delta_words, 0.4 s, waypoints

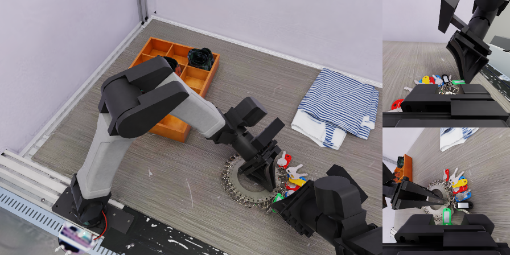R 211 671 237, -18 72 67, 70 57 -43, 18. L 211 697 306, 68 32 -66, -66 -14 -74, 12. Camera 719, 1 82 57, 100 -1 0

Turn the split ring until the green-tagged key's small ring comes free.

R right 10 down 14 near 10 tipnear 1 tipright 2 close 18 L left 1 down 1 near 4 tipnear 8 cw 2 tipright 5 open 1
